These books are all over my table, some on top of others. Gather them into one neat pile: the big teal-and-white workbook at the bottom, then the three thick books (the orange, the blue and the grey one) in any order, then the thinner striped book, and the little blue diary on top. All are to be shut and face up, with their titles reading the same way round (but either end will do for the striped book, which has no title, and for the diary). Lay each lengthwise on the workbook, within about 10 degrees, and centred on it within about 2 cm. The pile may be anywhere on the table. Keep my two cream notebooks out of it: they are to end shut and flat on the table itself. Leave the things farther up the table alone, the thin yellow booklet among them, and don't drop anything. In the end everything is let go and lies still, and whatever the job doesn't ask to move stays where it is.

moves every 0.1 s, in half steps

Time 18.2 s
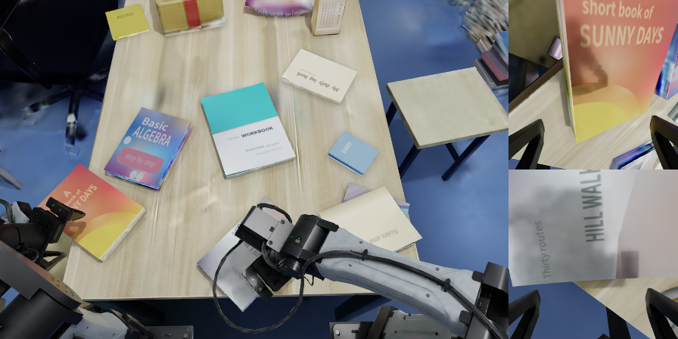C561 R507692295486599509575505566098 L399695314528589536546455576098

R508516471500498500500 L436494534548510487500
R508520464500496500500 L425508531551508482500
R505520465502496501500 L431516533554508481500
R506518477 L453504531544508489500
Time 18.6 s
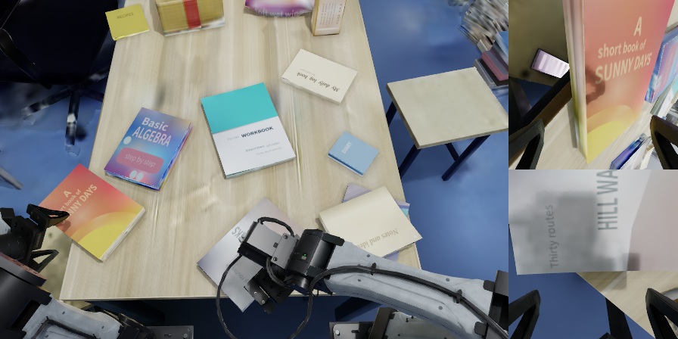C561 R508693290483598509571505570098 L390700316540575553539434565098

R506520480 L461504529543506490500
R506520480501502498500 L461504529540504491500
R506522477 L460512526538502490500
R506518485 L468504522531502494500
